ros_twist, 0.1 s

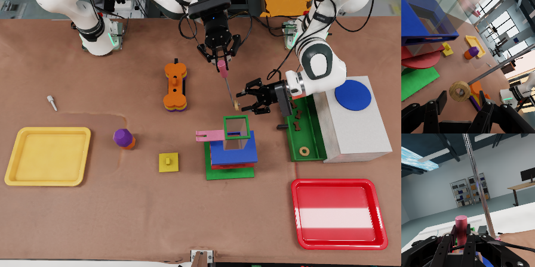R 437 68 439, 99 12 -3, 10 -96 -26, 22. L 427 153 198, 9 -91 -40, -54 -38 75, 63. Camera 874 25 1039, -35 -3 -93, -1 100 -2

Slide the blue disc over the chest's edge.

right_twist: {linear: {x: 0.000, y: 0.004, z: -0.003}, angular: {x: 0.00, y: 0.00, z: 0.00}}
right_gripper: {position: 0.000}
left_twist: {linear: {x: -0.005, y: 0.083, z: 0.038}, angular: {x: -0.04, y: 0.02, z: 0.03}}
left_gripper: {position: 0.062}
